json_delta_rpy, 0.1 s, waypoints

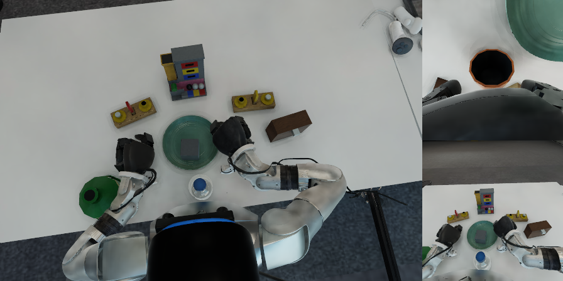R 274 -107 60, 35 -31 -88, 66 75 0, 71, tips -28 41 122, -28 125 123, -53 48 55. L 267 212 25, 42 51 -75, 77 -64 0, 71, tips 31 40 122, 34 128 119, 58 47 55. Camera 61 -17 725, 29 -3 -96, -10 -100 0

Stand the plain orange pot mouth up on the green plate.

{"right": {"position": {"x": 0.0, "y": 0.7, "z": 0.3}, "rotation": {"roll": -0.1, "pitch": 0.4, "yaw": -0.1}, "grip": 0.81, "thumb": {"thumb_x": 0.1, "thumb_y": 0.5, "thumb_z": 0.1}, "index": {"index_x": 0.1, "index_y": -0.6, "index_z": 0.0}, "middle": {"middle_x": 0.0, "middle_y": 0.0, "middle_z": -0.1}}, "left": {"position": {"x": -0.1, "y": -0.1, "z": -1.7}, "rotation": {"roll": 0.1, "pitch": 0.2, "yaw": 0.2}, "grip": 0.35, "thumb": {"thumb_x": -1.1, "thumb_y": 3.9, "thumb_z": 0.4}, "index": {"index_x": -0.6, "index_y": -2.7, "index_z": 0.2}, "middle": {"middle_x": 0.0, "middle_y": 0.0, "middle_z": -0.1}}}
